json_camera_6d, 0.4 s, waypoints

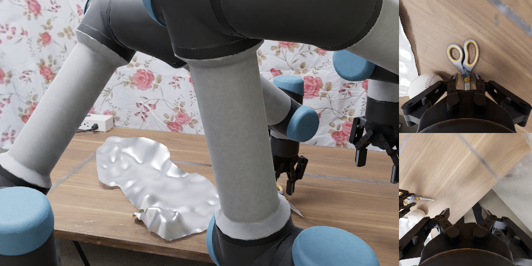R 361 77 974, 0 94 33, 47 30 -83, 85. L 216 150 1271, -1 94 34, 94 -11 32, 42. Camera 603, 0 -94 -34
{"right": {"position": [0.361, 0.077, 0.974], "rotation": [0.884, -0.157, 0.441, 0.468, 0.296, -0.833], "gripper": 0.085}, "left": {"position": [0.216, 0.150, 1.271], "rotation": [-0.334, -0.321, 0.886, 0.943, -0.105, 0.317], "gripper": 0.042}}

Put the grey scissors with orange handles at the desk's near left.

{"right": {"position": [0.361, 0.077, 0.974], "rotation": [0.884, -0.156, 0.441, 0.468, 0.296, -0.833], "gripper": 0.085}, "left": {"position": [0.216, 0.162, 1.275], "rotation": [-0.334, -0.321, 0.886, 0.943, -0.108, 0.316], "gripper": 0.038}}
